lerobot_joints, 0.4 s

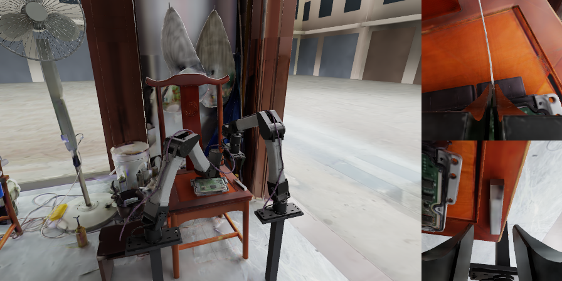R joints 14 105 82 -60 -1 5, 318 -198 515, 11 4 -99, 16 -99 -3, 43. L joints -53 120 61 36 -34 -13, 378 -82 473, 90 -28 -33, -31 -95 -1, 1. Camera -738 280 1094, 90 -28 -34, -30 -95 0
{"right_j1.pos": 13.7, "right_j2.pos": 104.5, "right_j3.pos": 81.7, "right_j4.pos": -60.5, "right_j5.pos": -0.8, "right_j6.pos": 4.6, "right_grip.pos": 50, "left_j1.pos": -53.3, "left_j2.pos": 120.4, "left_j3.pos": 60.6, "left_j4.pos": 36.2, "left_j5.pos": -33.6, "left_j6.pos": -12.7, "left_grip.pos": 1}

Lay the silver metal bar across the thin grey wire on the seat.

{"right_j1.pos": 14.1, "right_j2.pos": 107.9, "right_j3.pos": 80.9, "right_j4.pos": -64.1, "right_j5.pos": -0.4, "right_j6.pos": 5.0, "right_grip.pos": 51, "left_j1.pos": -53.3, "left_j2.pos": 120.4, "left_j3.pos": 60.6, "left_j4.pos": 36.2, "left_j5.pos": -33.6, "left_j6.pos": -12.7, "left_grip.pos": 0}
